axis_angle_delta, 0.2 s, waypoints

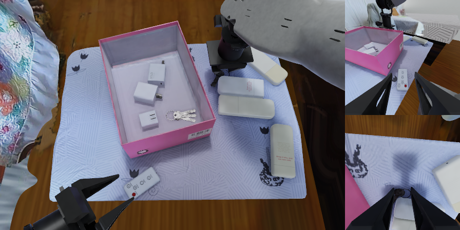R 663 -209 13, 10 -1 -99, -6 -100 1, 37. L 380 72 91, 43 -83 -35, -89 -46 0, 50. Base. Camera 320 -25 551, 39 -5 -92, -16 -99 -1

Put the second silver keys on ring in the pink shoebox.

right position: -0.1 0.1 0.2; rotation: -0.97 0.26 0.00 0.3; gripper: 0.0
left position: 0.0 0.0 -0.1; rotation: 0.88 -0.21 0.43 0.7; gripper: 5.2
base: 0.0 0.0 0.0
